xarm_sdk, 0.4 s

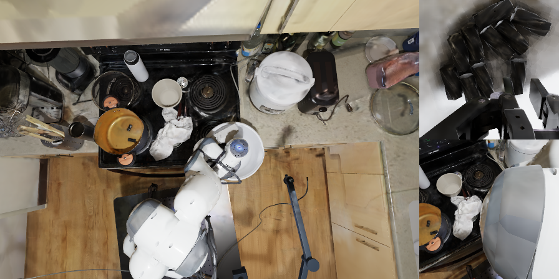R 327 -361 49, 4 -1 -100, 31 -95 3, 23. Camera 261 -240 1250, 12 -2 -99, -19 -98 0
arm.set_servo_cartesian([327.0, -361.2, 49.2, 178.5, -2.1, 17.9])
arm.set_gripper_position(220)

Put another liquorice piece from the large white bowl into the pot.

arm.set_servo_cartesian([332.8, -362.1, 48.7, 179.3, -3.1, 18.3])
arm.set_gripper_position(221)
